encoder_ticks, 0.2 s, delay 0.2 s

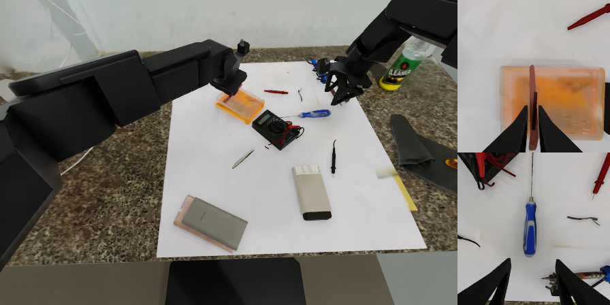R joints -75 31 88 -42 -21 75 12, 658 -275 84, -1 21 -98, 100 9 1, 52. L joints 62 -11 -78 58 65 9 -57, 702 14 60, 31 -24 -92, -60 -80 0, 11. Torso joints 45. Base. Camera 219 26 516, 50 0 -87, 0 -100 0
1191,2398,3054,1568,1814,2898,2185,52,2750,1917,1156,2706,2791,2150,1405,11,45,0,0,2048

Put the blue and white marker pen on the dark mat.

1197,2392,3054,1570,1814,2898,2187,52,2740,1922,1152,2696,2790,2148,1405,32,45,0,0,2048
